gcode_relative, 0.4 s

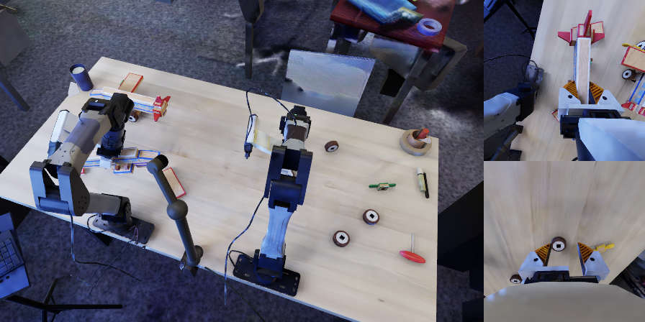R 374 -209 50, 5 3 -100, 98 19 6, 77. L 163 346 147, -5 38 -92, 95 29 7, 31. Camera -246 -248 1037, 51 17 -85, 32 -95 0

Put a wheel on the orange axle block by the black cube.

T1 G91 G1 X0.4 Y0.2 Z0.1 A-0.2 B0.0 C0.1 S77.2
T2 G91 G1 X0.0 Y0.0 Z0.0 A0.0 B0.0 C0.0 S0.0
